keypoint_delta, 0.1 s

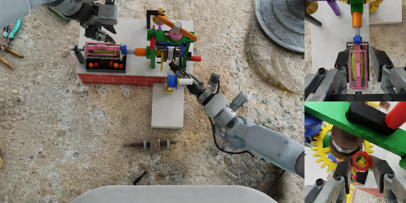R 66 1017 389, -71 -5 71, 30 88 36, 29. L -109 878 422, 40 92 0, -4 2 -100, 27. Camera 1201, 0 97 26, 100 0 0

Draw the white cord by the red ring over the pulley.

R500501494508525509489475487 L500500500500500496500500505
